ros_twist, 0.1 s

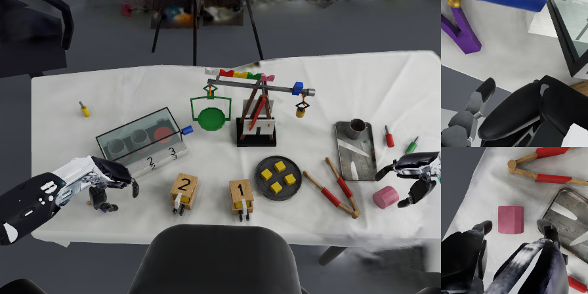R 351 -396 42, -17 30 -94, 87 50 0, 67, tips 20 -17 149, 14 66 149, 0 30 93, -13 21 91, -33 33 93. L 317 234 37, -38 -32 -87, 65 -76 0, 43, tips 19 5 149, 29 67 138, 28 31 78, 40 30 74, 52 32 72. Camera 2 2 895, 48 1 -88, 1 -100 0

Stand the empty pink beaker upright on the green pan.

right_twist: {linear: {x: -0.006, y: 0.009, z: -0.039}, angular: {x: -0.01, y: -0.04, z: -0.05}}
right_gripper: {position: 0.056}
right_thumb: {thumb_x: 0.000, thumb_y: 0.000, thumb_z: 0.000}
right_index: {index_x: -0.002, index_y: -0.015, index_z: 0.000}
right_middle: {middle_x: 0.000, middle_y: 0.000, middle_z: 0.000}
right_ring: {ring_x: 0.000, ring_y: 0.000, ring_z: 0.000}
right_little: {little_x: 0.000, little_y: 0.000, little_z: 0.000}
left_twist: {linear: {x: 0.000, y: 0.000, z: 0.000}, angular: {x: 0.00, y: 0.00, z: 0.00}}
left_gripper: {position: 0.050}
left_thumb: {thumb_x: 0.000, thumb_y: 0.000, thumb_z: 0.000}
left_index: {index_x: 0.000, index_y: 0.000, index_z: 0.000}
left_middle: {middle_x: 0.000, middle_y: 0.000, middle_z: 0.000}
left_ring: {ring_x: 0.000, ring_y: 0.000, ring_z: 0.000}
left_little: {little_x: 0.000, little_y: 0.000, little_z: 0.000}
